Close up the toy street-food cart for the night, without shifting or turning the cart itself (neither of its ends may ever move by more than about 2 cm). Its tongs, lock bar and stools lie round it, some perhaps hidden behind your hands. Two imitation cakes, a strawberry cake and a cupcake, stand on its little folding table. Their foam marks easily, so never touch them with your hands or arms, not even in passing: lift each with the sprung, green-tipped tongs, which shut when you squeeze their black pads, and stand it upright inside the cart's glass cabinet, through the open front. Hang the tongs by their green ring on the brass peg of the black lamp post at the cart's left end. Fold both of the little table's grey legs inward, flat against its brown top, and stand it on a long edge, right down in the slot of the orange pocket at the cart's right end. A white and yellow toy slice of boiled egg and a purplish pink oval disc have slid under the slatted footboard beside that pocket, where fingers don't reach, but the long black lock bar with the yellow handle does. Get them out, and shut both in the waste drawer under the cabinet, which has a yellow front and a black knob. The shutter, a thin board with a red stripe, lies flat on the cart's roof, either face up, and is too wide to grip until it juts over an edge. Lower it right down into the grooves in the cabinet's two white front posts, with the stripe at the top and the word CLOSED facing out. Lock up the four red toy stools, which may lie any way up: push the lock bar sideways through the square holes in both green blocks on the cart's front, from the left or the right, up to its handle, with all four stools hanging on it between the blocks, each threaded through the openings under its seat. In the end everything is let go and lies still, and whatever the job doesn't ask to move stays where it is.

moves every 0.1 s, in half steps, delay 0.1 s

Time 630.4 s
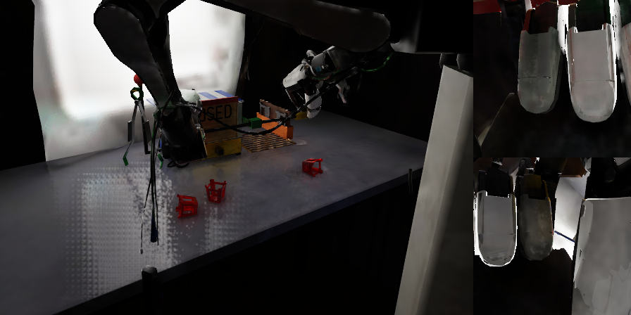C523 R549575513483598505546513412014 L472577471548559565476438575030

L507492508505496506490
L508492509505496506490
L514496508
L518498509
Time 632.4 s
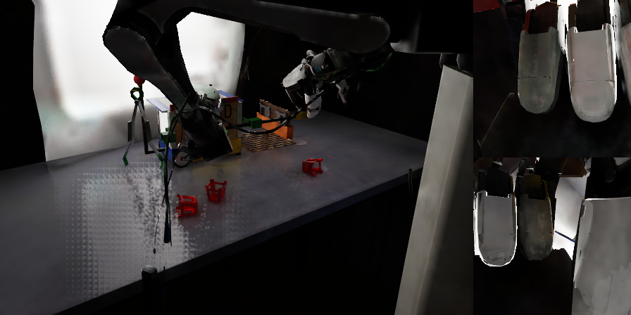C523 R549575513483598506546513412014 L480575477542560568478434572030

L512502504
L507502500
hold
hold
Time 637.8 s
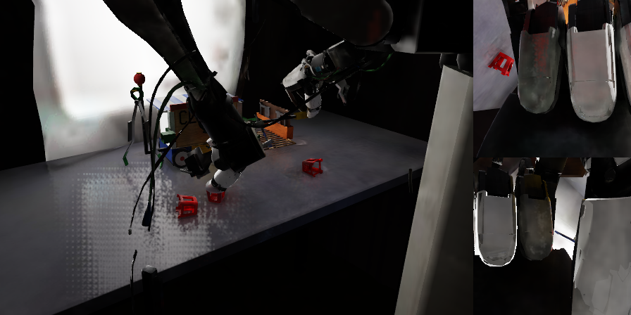C523 R549575513483598506546513412014 L489589435492598518532486594048

hold
L500512500
L500524500
L503528500
L504520501
L504516501
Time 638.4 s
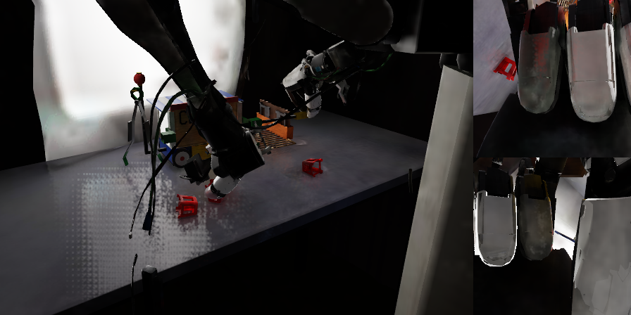C523 R549575513483598506546513412014 L488592435491598518531486594048

L502514501
L502516501
L502516501
L503518500
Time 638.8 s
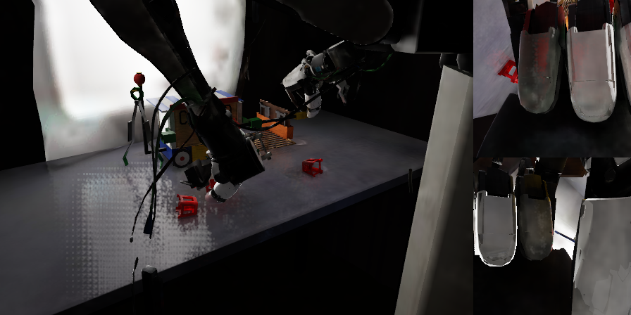C523 R549575513483598506546513412014 L489595435492598518531486594048

L503514500
L503508500500500500460
L502502501500500500460
L499500502500500500461
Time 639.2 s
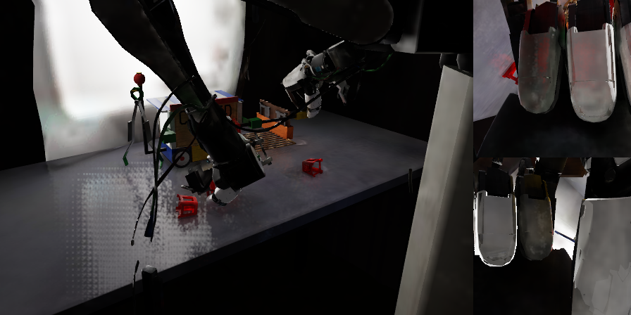C523 R549575513483598506546513412014 L489597435492598518532486594037

L499500502500500500472
L499498502502500501472
L500498500500500500472
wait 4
L499474504
L498448506
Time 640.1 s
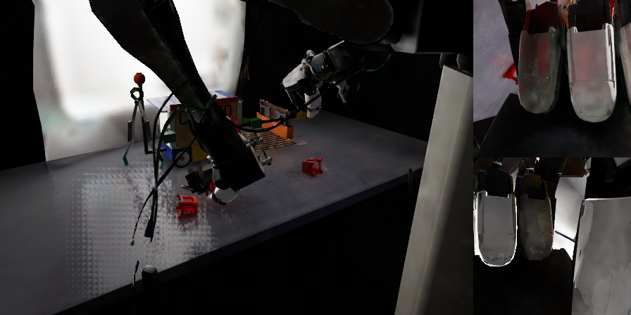C523 R549575513483598506546513412014 L489597435492598517532487594032

L492438521506486502490
L482446534510470503490
L487458545513462499490
L498464553517462497490
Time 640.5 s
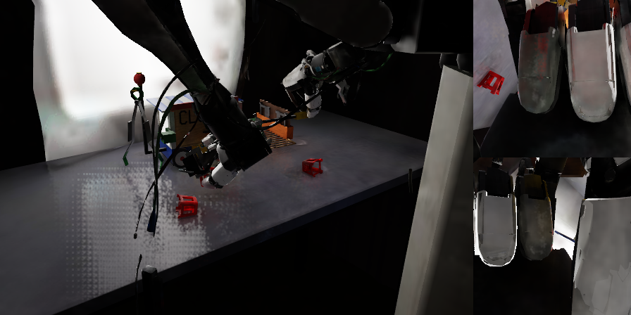C523 R549575513483598506546513412014 L485588438486598517518485597032

L505468558518464496490
L505470561516464495490
L505470561515462496490
L501468563517462497490
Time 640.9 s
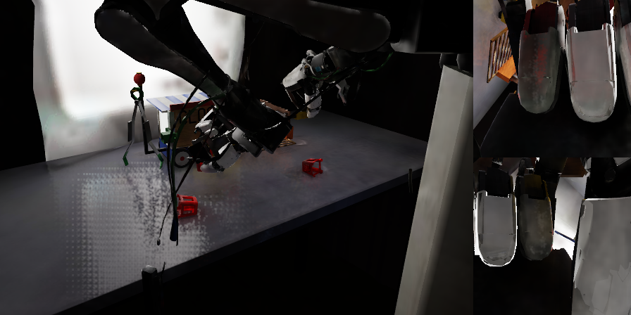C523 R549575513483598506546513412014 L482583446481596520492478597032

L503470564517462497490
L500470564517462497490
L498474563516464499490
L495478564516466499490
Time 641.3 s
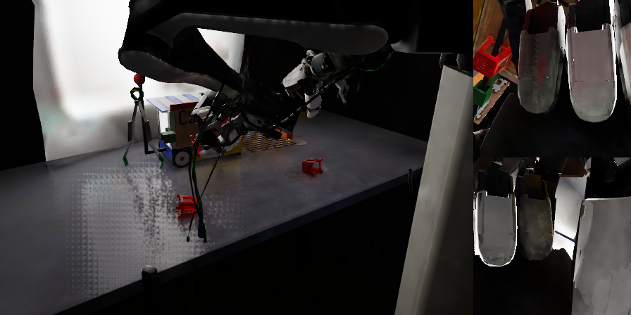C523 R549575513483598506546513412014 L479577455474594522466470589032

L495490558514480501490
L494496552512494504490
L493502540508500503490
L496502522
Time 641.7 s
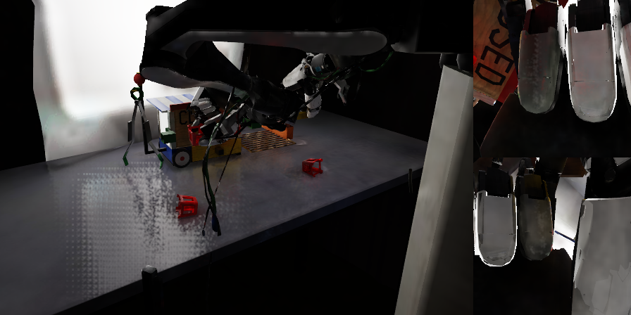C523 R549575513483598506546513412014 L477575465470592526456462582032

L495502516
L494502518504500501490
L493502520
L493502517503500502490
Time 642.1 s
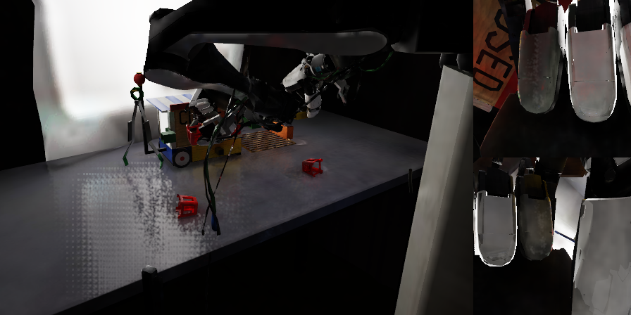C523 R549575513483598506546513412014 L476576468470591528456461581032

L495502516
L495502516503502502490
L497502515
L497500508
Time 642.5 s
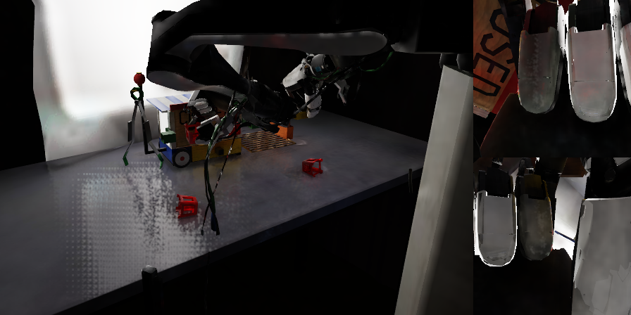C523 R549575513483598506546513412014 L475576471469590530457458580032

hold
hold
hold
L500502507502494501490
L501502513503490500490
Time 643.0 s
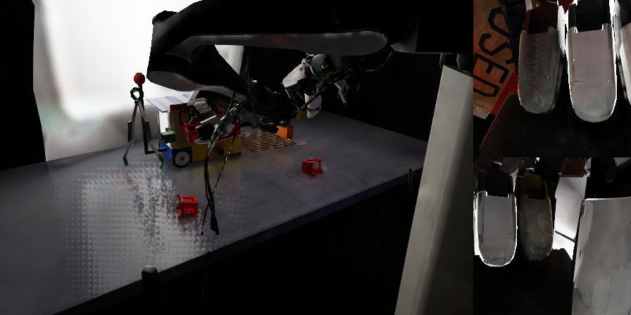C523 R549575513483598506546513412014 L474576471468590530457458580032

L504502518503488500490
L507500520503488500490
L513500517503492500490
L517500515
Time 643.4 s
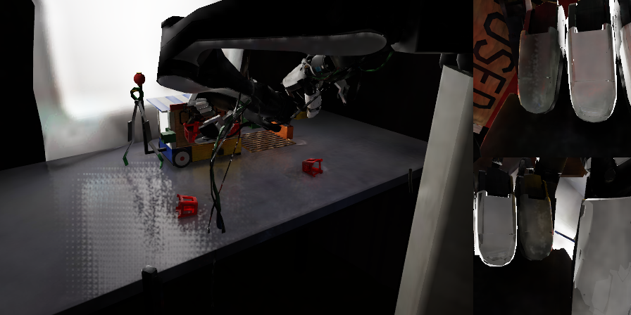C523 R549575513483598506546513412014 L474577474466590529451457576032

L516500509
L514500508
L514498508
L514498508
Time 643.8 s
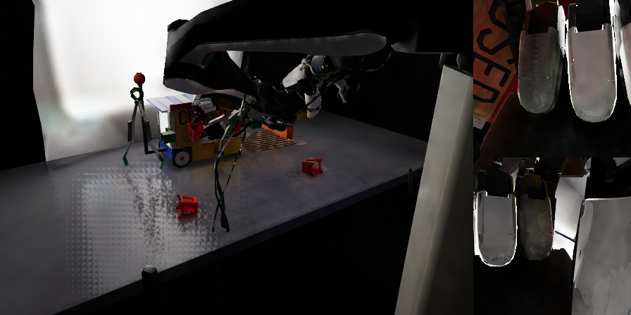C523 R549575513483598506546513412014 L476577475466590529451457576032

L514498508
L514498508
L512498507
L514498508
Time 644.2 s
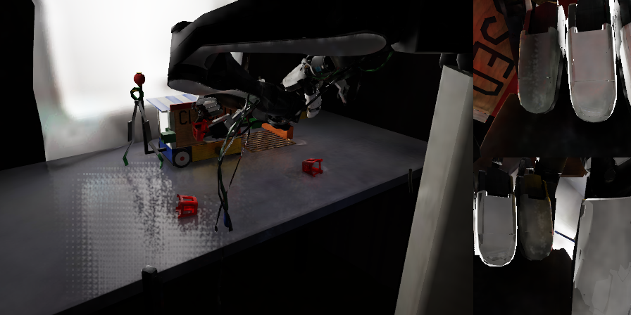C523 R549575513483598506546513412014 L479577477466590529451457576032

L514500508
L512500507
L514500508
L515498506
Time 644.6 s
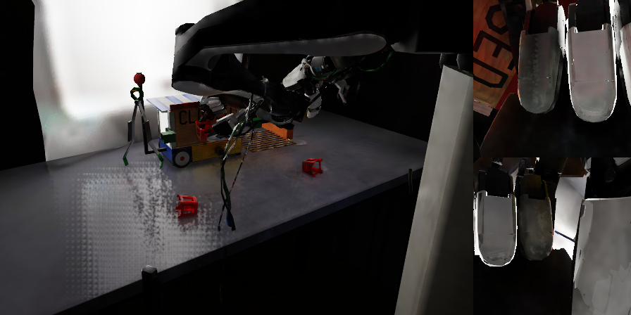C523 R549575513483598506546513412014 L481577478466589529451457576032

L514498508
L514498508
L514498508
L512498507
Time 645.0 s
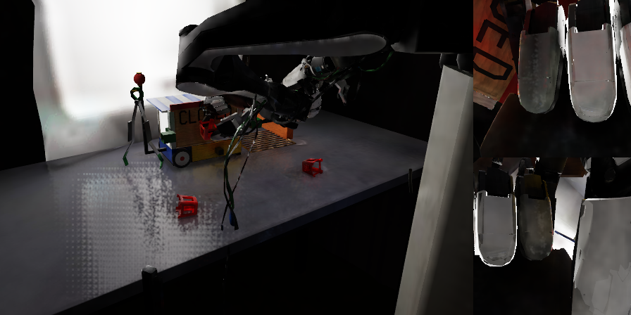C523 R549575513483598506546513412014 L483577479466589529451457576032

L509498504
L504500501
hold
hold
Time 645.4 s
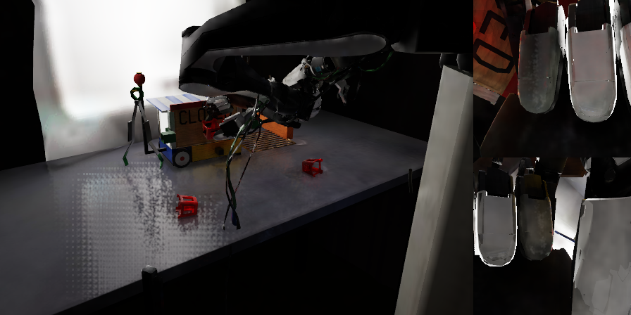C523 R549575513483598506546513412014 L484577480466589529451457576032

hold
L517500510
L536500519
L535500516501502498506
L527502507
L510504497500502500520
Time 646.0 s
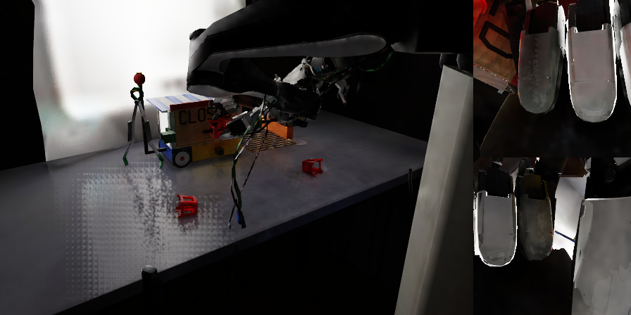C523 R549575513483598506546513412014 L489577481467590529451457576032

L503504492500500500520
L501504496500500500512
L502502497500500500508
L503482492500504500506
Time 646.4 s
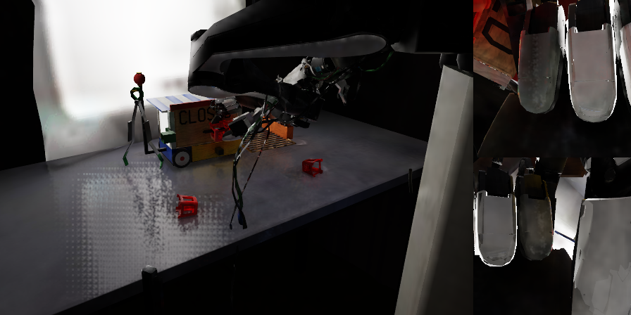C523 R549575513483598506546513412014 L489577481466589529451457575039

L507462488500508500505
L509450474500518500505
L507446463501526498505
L501458444500532500505
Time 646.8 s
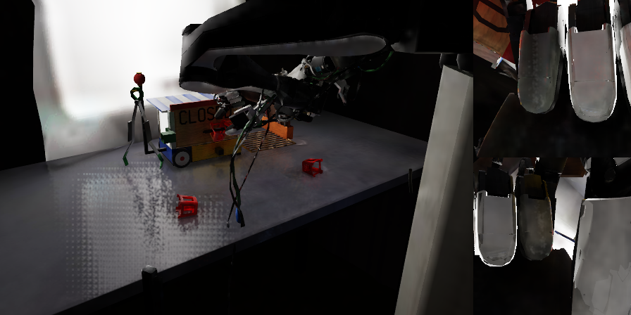C523 R549575513483598506546513412014 L492571478469590532457457580041

L494468431498534503500
L482498420485522511505
L471520414473508517505
L476522438478502516505
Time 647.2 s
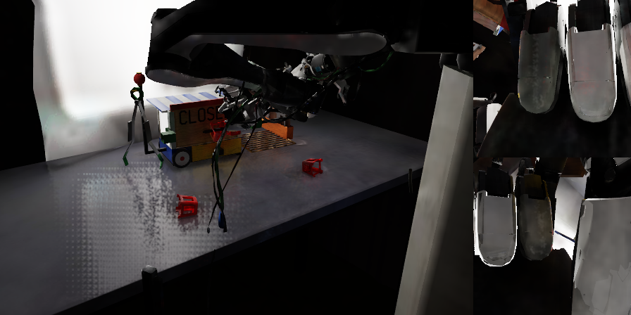C523 R549575513483598506546513412014 L492567467471590533475459588042

L484526444479504515506
L482532440477504518506
L483532443479504515505
L482534440478504516506
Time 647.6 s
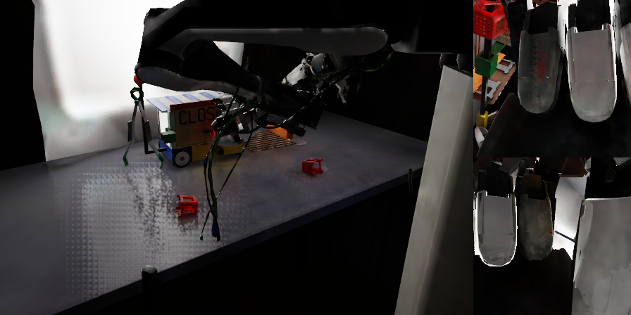C523 R549575513483598506546513412014 L489572456461590521481470594043

L480532436476504519505
L483532443478502513505
L482532440478504513506
L480532436476504519506
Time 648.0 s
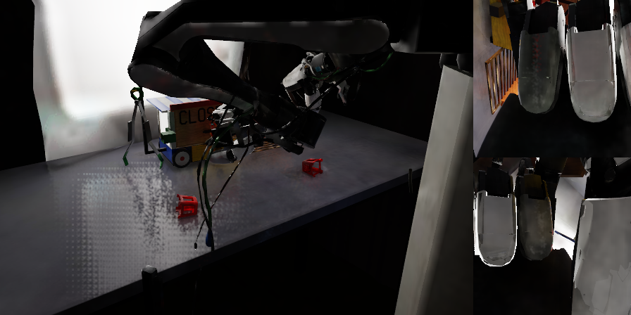C523 R549575513483598506546513412014 L485577446452587509486482597044

L483532443478504516505
L484534441479502515506
L483530443478504516506
L484532444478504516505
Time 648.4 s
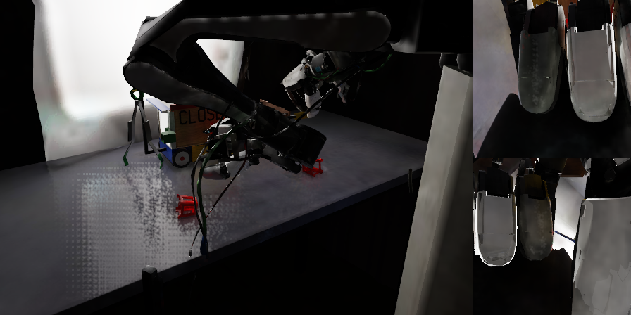C523 R549575513483598506546513412014 L483583436443582499490494599046

L489522465486502509505
L491516471490500507505
L495514474490502507505
L493516472490502507505
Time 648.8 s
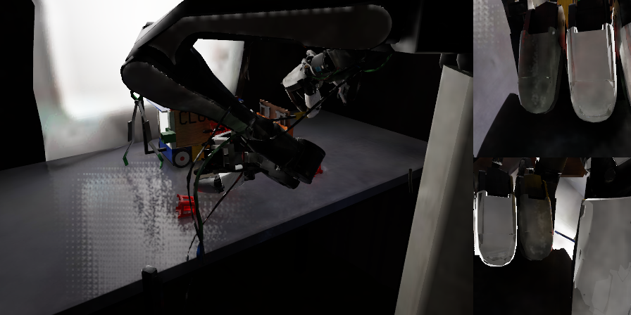C523 R549575513483598506546513412014 L480586429437577492492503600047

L493514475491502506505
L494510481494502505505
L496510485494502505500
L496510485495500504500
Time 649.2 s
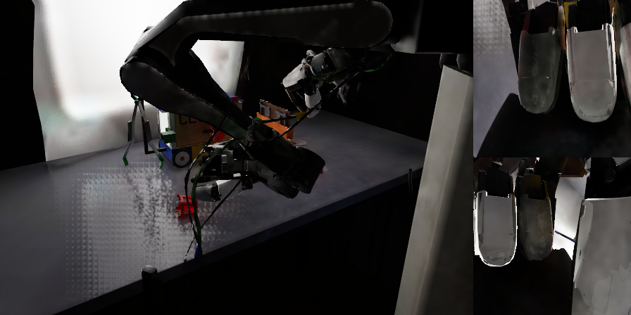C523 R549575513483598506546513412014 L479588425433574489492508599048

L497510483495500504500
L497508483495502504500
L498506489
L499504494
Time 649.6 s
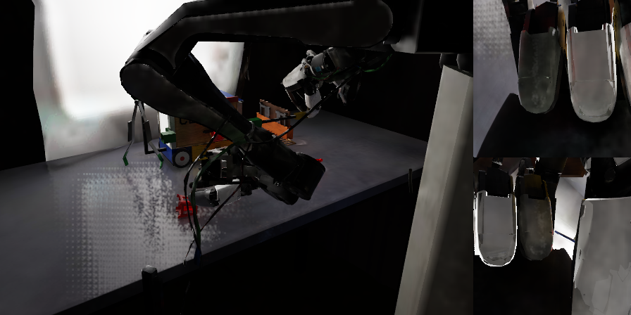C523 R549575513483598506546513412014 L478590422432572487493511599048

hold
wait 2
L497512500
L494522501
L494526501
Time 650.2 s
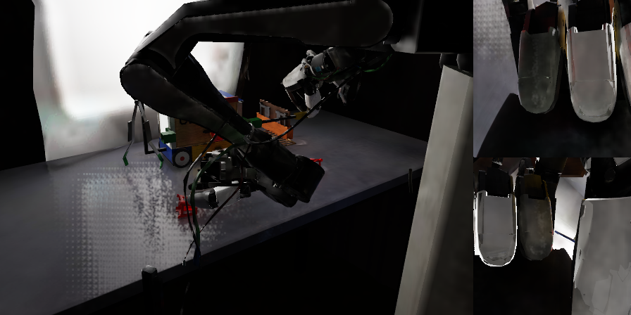C523 R549575513483598506546513412014 L478591422431572487493511599048

L499516502
L500514500
L500514500
L498516499
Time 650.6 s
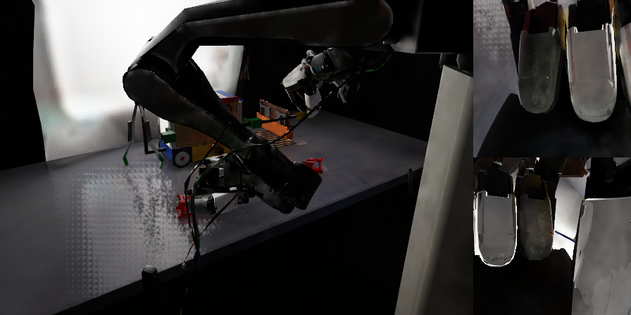C523 R549575513483598506546513412014 L477594422431571487493511599048

L498518499
L498518499
L500512497
L501506498500500500460
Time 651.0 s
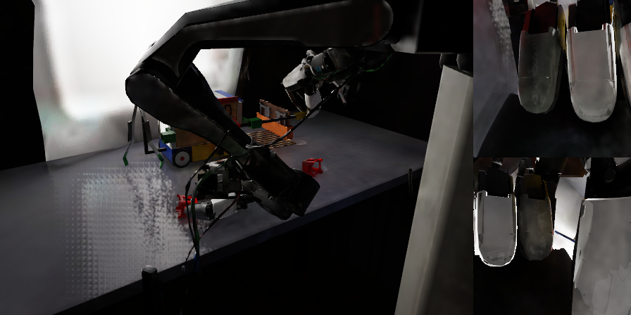C523 R549575513483598506546513412014 L476597422431571487493511599048

L502502501500500500460
L502502501500500500461
L502500501500500500475
L500500500500500500475
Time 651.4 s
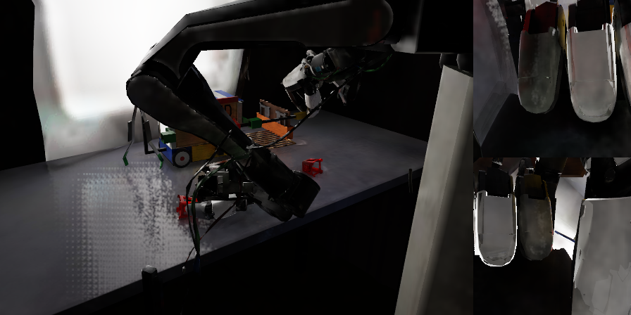C523 R549575513483598506546513412014 L477597422431571487493511599030

L500500500500500500475
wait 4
L505474504
L510450507
L510448517508502489490
L502456524517502477490
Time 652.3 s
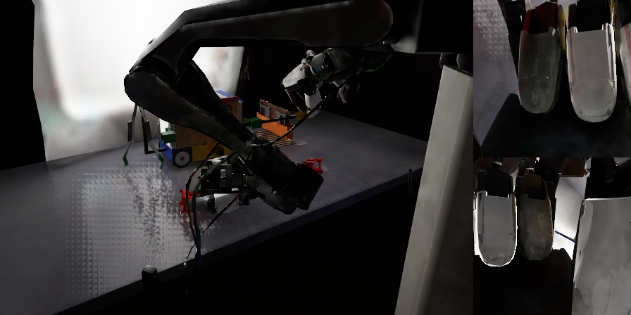C523 R549575513483598506546513412014 L478593423432572487493511599030

L494466528520504473490
L490470530523504472490
L488472531523504472490
L488474531523504472490
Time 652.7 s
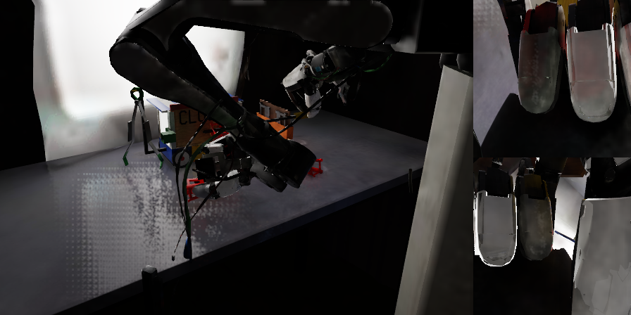C523 R549575513483598506546513412014 L480589428450586500497498600030

L486474532523506472490
L486474532523506472490
L485474531522504474490
L483474530522504474490
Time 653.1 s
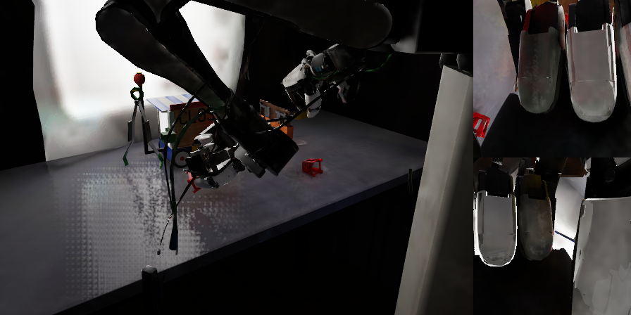C523 R549575513483598506546513412014 L480587435472594517498482598030

L485474531522504474490
L483476530522504474490
L483478530522504474490
L480478530522504474490
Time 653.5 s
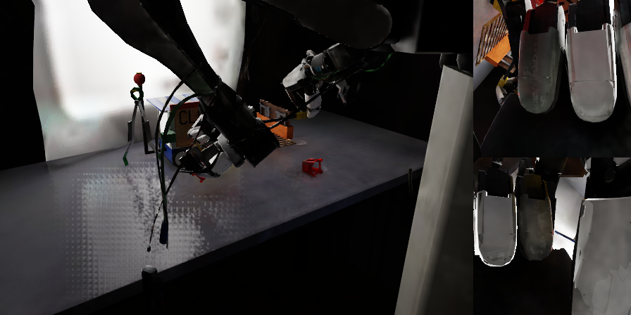C523 R549575513483598506546513412014 L481584441496594532495467594030

L480478530522504474490
L480478530522502474490
L482480531522502474490
L485482534522504474490
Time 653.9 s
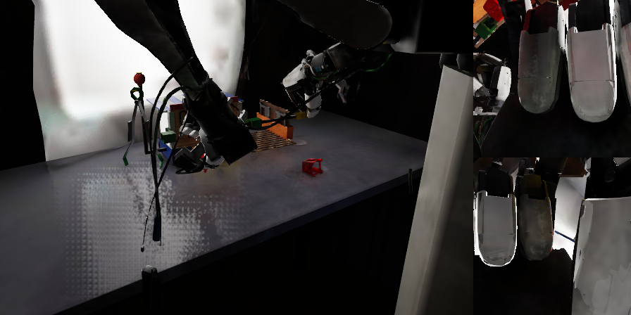C523 R549575513483598506546513412014 L481581447518587546489455589030

L485482534525504473490
L486484532525502473490
L485486531523502472490
L489492532521504471490
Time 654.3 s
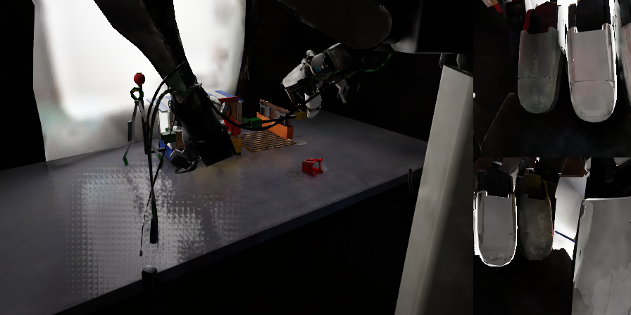C523 R549575513483598506546513412014 L479577454537572559480444581030

L486496537517504480490
L482498541512502487490
L482500544508500493490
L484502543
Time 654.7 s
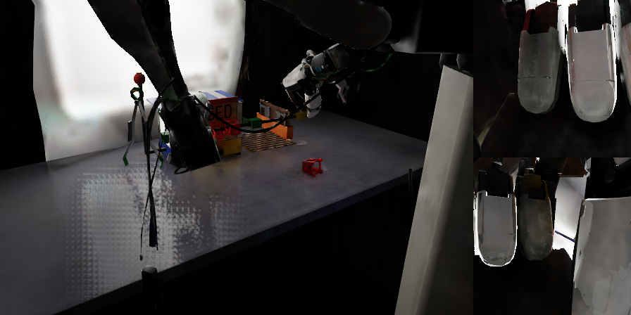C523 R549575513483598506546513412014 L477576460548560564474440575030

L487502535
L493500522
L493500517
L493502517
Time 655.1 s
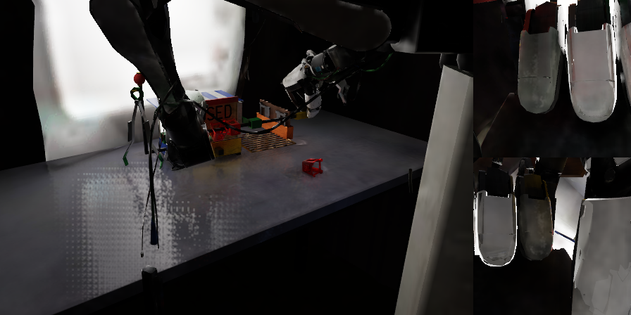C523 R549575513483598506546513412014 L475577466548559565474439575030

L491502518
L493502517
L494500515
L494500515
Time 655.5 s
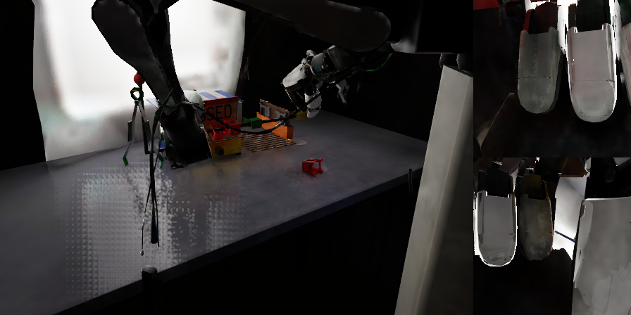C523 R549575513483598506546513412014 L473577468548559565474439575030

L495500514
L496500509
L499500504
hold
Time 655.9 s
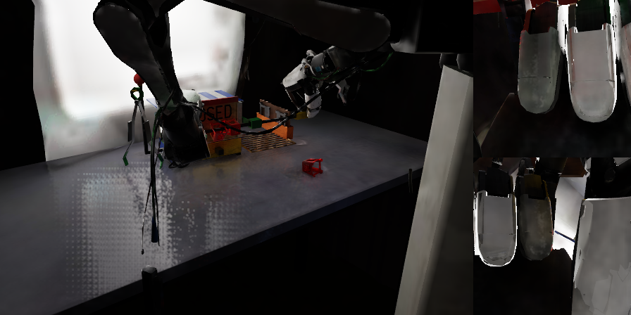C523 R549575513483598506546513412014 L473577470548559565473439575030

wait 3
L499494504502500504490
L500492507504498508490
L503490510506496509490
L507490510506496509490
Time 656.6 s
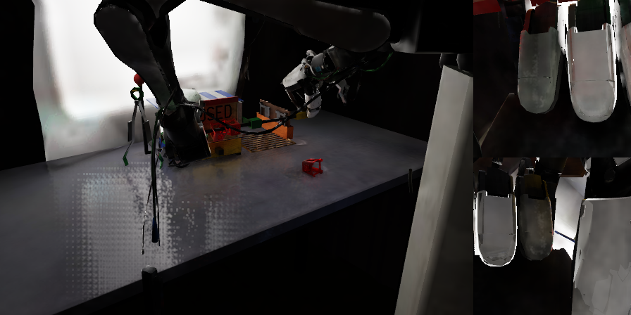C523 R549575513483598506546513412014 L472577471545560566475437574030

L513494509
L518498509
L517500507
L517500507
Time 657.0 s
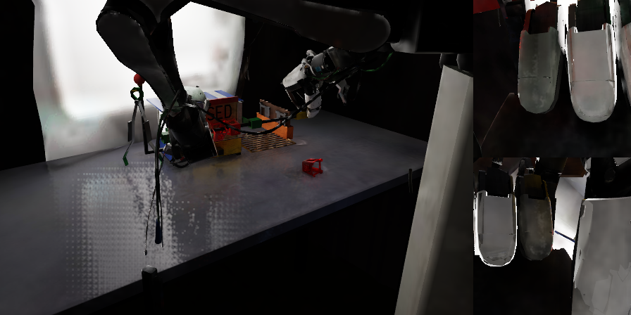C523 R549575513483598506546513412014 L473576473542560568477435572030

L517500507
L516500505
L516500505
L515500506
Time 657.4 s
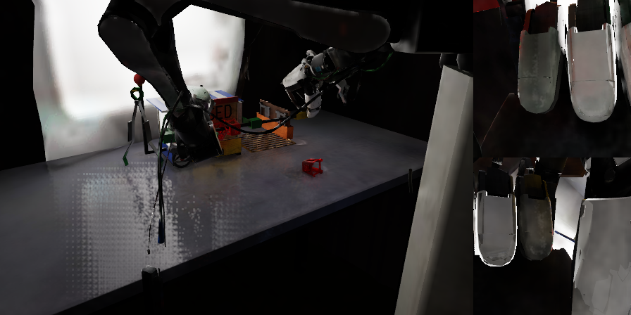C523 R549575513483598506546513412014 L475575474542560568477434572030

L515500506
L517500507
L518502506
L516502505
